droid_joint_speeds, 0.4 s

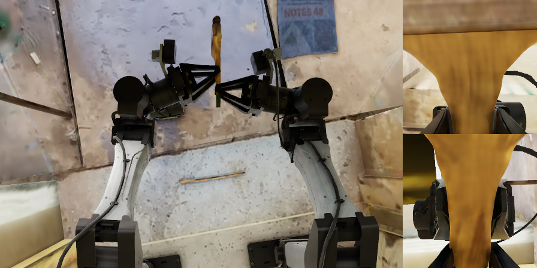R joints -6 98 54 42 -77 90, 403 -68 251, 33 94 -1, -4 0 -100, 27. L joints -12 110 69 39 64 -91, 442 -55 248, 24 -97 -2, 6 0 100, 34. Camera 244 -6 963, 10 -1 -99, -15 -99 -1

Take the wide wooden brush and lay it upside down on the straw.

[0.00, 0.00, 0.00, 0.01, 0.00, -0.01, 0.39, 0.00, 0.00, 0.00, 0.00, 0.00, 0.00, 1.00]
